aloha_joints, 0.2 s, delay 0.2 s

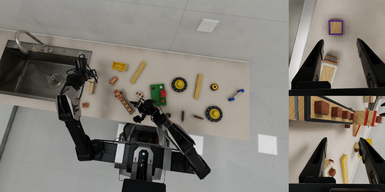R joints 47 141 -72 -35 23 -95, 338 113 74, 24 83 -50, 30 42 85, 47. L joints 10 138 -102 24 5 -8, 517 443 85, 46 16 -87, 33 -94 0, 47. Camera 239 20 950, 18 3 -98, 13 -99 -1
[0.173, 2.404, -1.781, 0.412, 0.079, -0.136, 0.45, 0.819, 2.468, -1.253, -0.604, 0.397, -1.651, 0.45]

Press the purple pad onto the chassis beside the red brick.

[0.195, 2.457, -1.790, 0.348, 0.060, -0.092, 0.45, 0.819, 2.468, -1.253, -0.604, 0.397, -1.651, 0.46]
